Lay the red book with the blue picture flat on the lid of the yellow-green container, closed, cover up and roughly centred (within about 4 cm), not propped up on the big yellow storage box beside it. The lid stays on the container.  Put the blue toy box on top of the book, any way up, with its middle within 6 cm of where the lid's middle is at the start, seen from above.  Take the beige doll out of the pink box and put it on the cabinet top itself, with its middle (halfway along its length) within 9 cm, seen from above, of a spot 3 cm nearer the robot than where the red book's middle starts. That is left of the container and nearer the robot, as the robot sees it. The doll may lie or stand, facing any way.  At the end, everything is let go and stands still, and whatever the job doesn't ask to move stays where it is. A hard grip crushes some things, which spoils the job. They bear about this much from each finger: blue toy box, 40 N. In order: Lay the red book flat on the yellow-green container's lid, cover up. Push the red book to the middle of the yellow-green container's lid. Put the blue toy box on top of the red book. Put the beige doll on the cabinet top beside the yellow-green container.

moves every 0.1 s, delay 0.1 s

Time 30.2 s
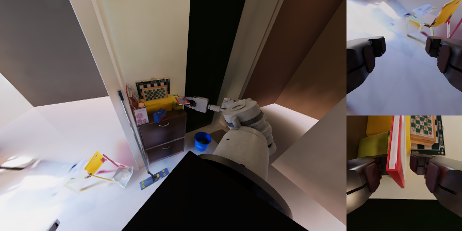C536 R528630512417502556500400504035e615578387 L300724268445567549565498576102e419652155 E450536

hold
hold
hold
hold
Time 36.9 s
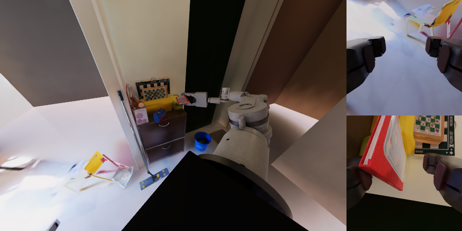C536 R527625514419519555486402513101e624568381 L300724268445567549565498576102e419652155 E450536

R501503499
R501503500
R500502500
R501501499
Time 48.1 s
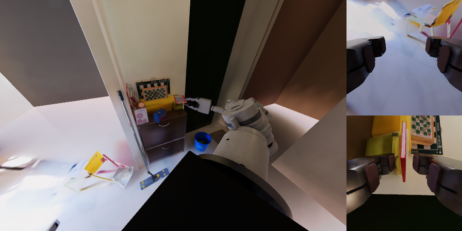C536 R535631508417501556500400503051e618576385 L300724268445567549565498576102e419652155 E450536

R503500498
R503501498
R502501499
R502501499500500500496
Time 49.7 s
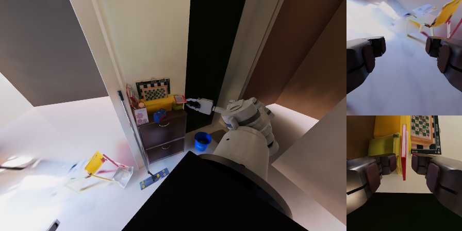C536 R538631505417501556500400503045e620575384 L300724268445567549565498576102e419652155 E450536

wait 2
R503500496500500500495
R506500493500500500495
R507500493500500500487
R506500494500500500488
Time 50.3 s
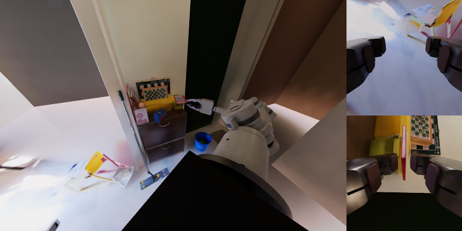C536 R540631504417501556500400503033e621574383 L300724268445567549565498576102e419652155 E450536

R502500498500500500486
R498500501500500500488
R495500503
R492500505
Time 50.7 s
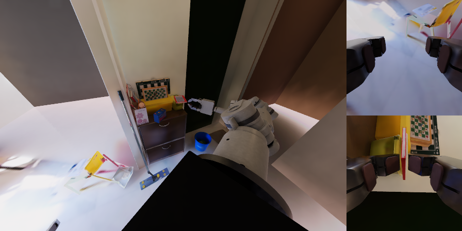C536 R541631503417501556500400503011e621574383 L300724268445567549565498576102e419652155 E450536

R490500507
R490500509
R494500506
R494500505
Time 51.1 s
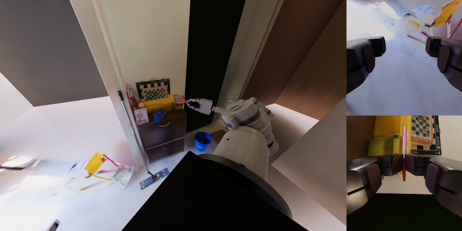C536 R537631506417501556500400502012e619576384 L300724268445567549565498576102e419652155 E450536

R492500508500500500505
R494499506
R494500505
R493500506
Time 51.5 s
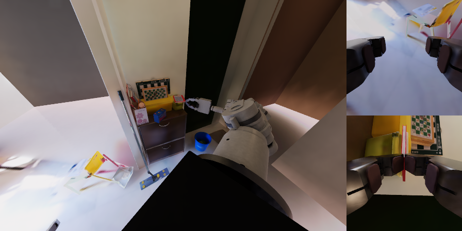C536 R535631508417501556500400502011e617577385 L300724268445567549565498576102e419652155 E450536

R495500504
R497500502
R497500502
R499500502
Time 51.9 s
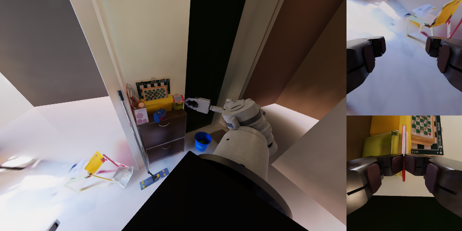C536 R533631510417501556500400502012e616578386 L300724268445567549565498576102e419652155 E450536

hold
R502501498
R505500496
R506500496499500500507
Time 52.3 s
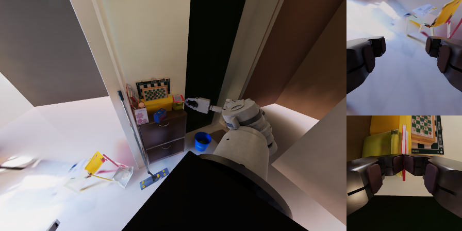C536 R533631510417501556500400502012e615578386 L300724268445567549565498576102e419652155 E450536

R506500497
R503500498
R503500498500500500522
R504499498500500500522
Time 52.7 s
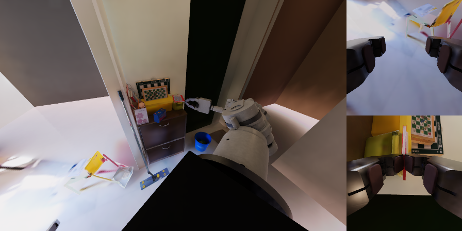C536 R535631509417502556500400503029e617577385 L300724268445567549565498576102e419652155 E450536

R504499498500500500506
R503499498
R502499498
R503499498
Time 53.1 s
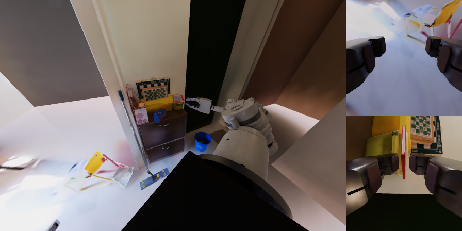C536 R537630508417502556500400503034e618576385 L300724268445567549565498576102e419652155 E450536

R503499499
R502499499
R502499498
R502499499
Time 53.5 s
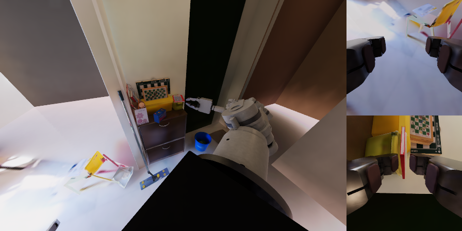C536 R537630508417502556500400503035e618576385 L300724268445567549565498576102e419652155 E450536

R502500499
R502500499
R502499499
R502499499
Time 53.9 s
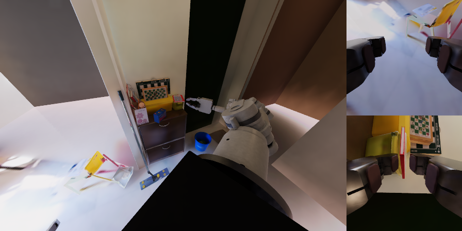C536 R538630507417502556500400503035e619575384 L300724268445567549565498576102e419652155 E450536

R502499499
R502499499
R502499498
hold
